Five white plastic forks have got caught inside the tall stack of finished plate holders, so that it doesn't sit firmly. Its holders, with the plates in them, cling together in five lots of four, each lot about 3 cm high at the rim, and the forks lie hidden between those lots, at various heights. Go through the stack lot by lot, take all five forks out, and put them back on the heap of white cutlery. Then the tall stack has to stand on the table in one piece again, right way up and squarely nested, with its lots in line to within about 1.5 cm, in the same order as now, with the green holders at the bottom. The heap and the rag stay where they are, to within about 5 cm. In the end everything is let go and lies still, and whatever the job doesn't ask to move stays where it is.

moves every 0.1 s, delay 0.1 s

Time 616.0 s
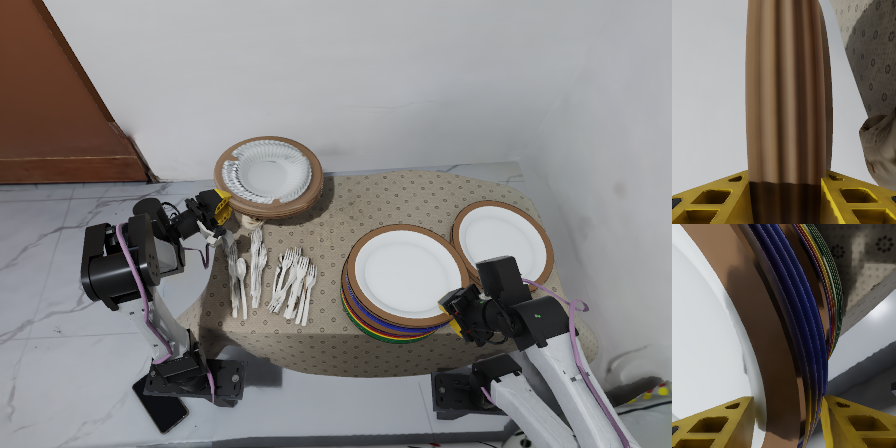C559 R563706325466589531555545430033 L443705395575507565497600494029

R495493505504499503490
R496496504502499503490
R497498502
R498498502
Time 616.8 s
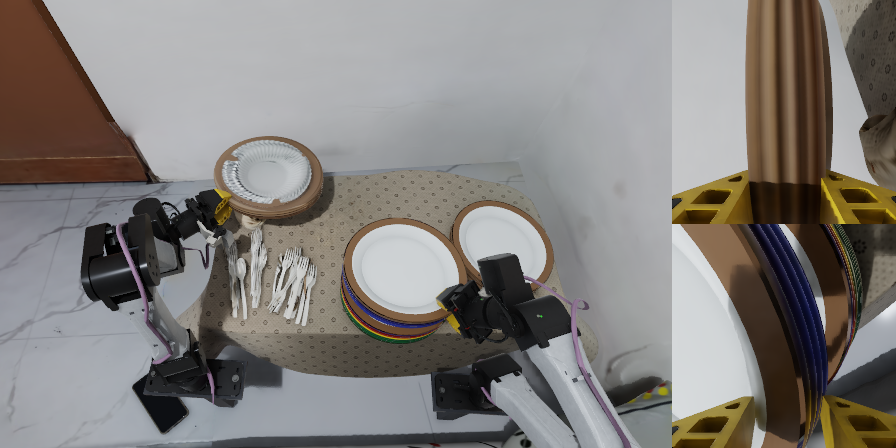C559 R562705326463587532555549432033 L443705395575507565497600494029

hold
R504500504500503499490
R506500507500505499490
R512500514501511499490
R517501520501515499490
R523502526500520499490
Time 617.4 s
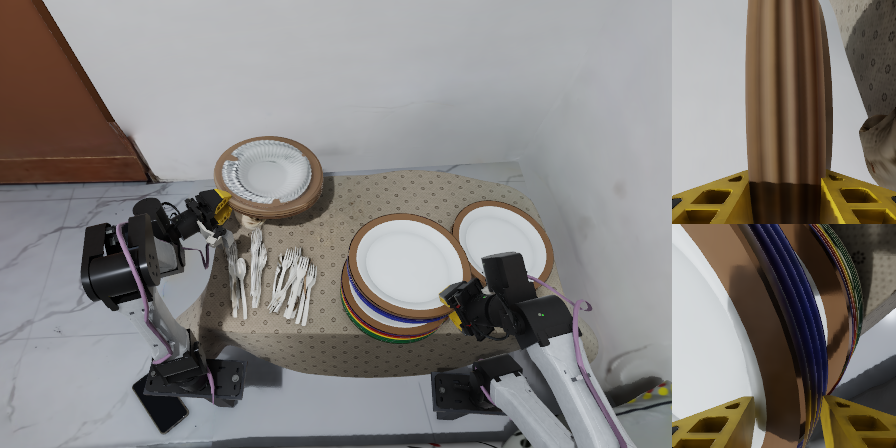C559 R565704329465587536549550428033 L443705395575507565497600494029

R527502529500523498490
R530501530500524498490
R532500529501525498490
R537500528502526498490
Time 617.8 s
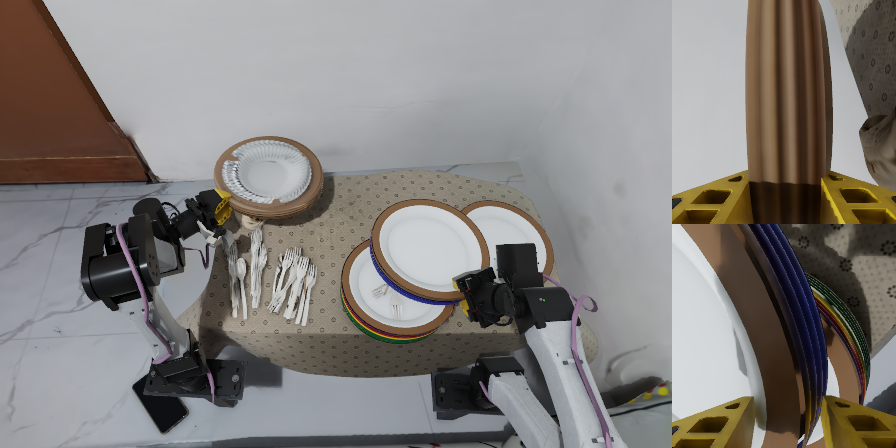C559 R573705337475588541531548418033 L443705395575507565497600494029

R540501527502526498490
R543501525501527498490
R544501524501526498490
R531500517501519498490
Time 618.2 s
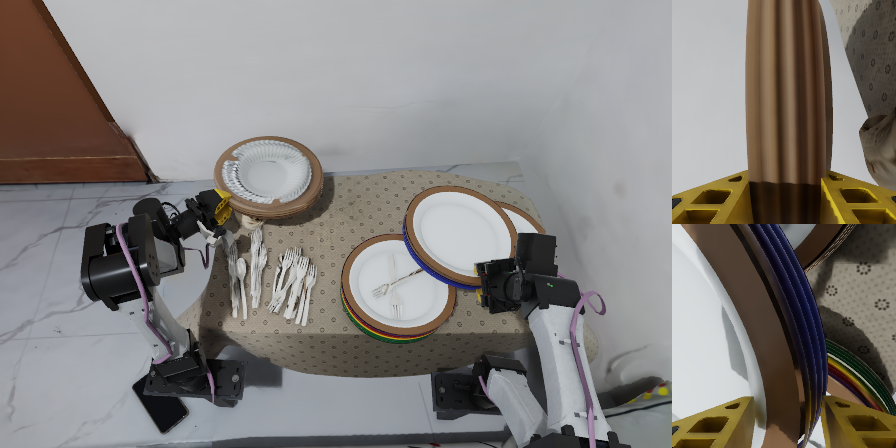C559 R587706345489588547506548412033 L443705395575507565497600494029

R531504515501518498490
R535507514501520498490
R529507511501517498490
R530516509501517498490
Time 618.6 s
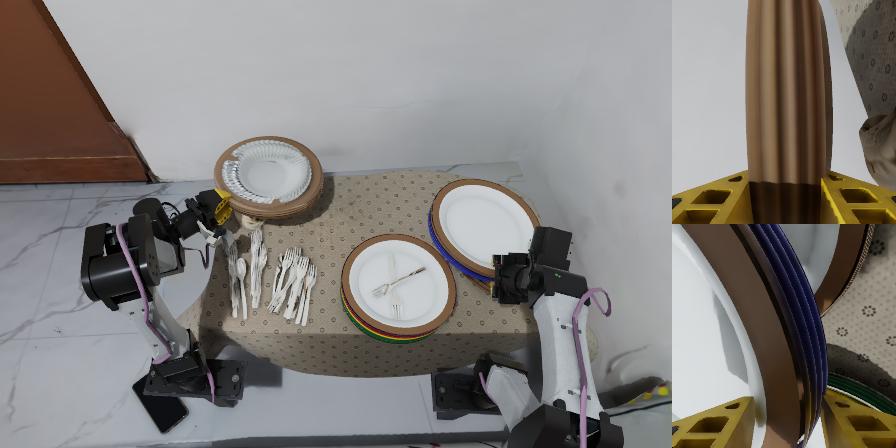C559 R596707348497587549492548413033 L443705395575507565497600494029

R528524506500516498490
R528532504499515499490
R522536500497512499490
R514533499498508499490
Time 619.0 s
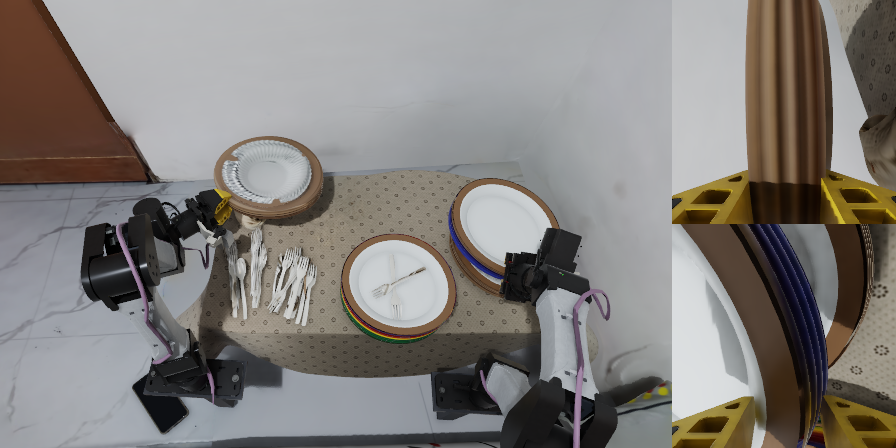C559 R603713350503587549482549415033 L443705395575507565497600494029

R509528500500505499490
R507522500500504498490
R506519499500504499490
R504518499500503499490
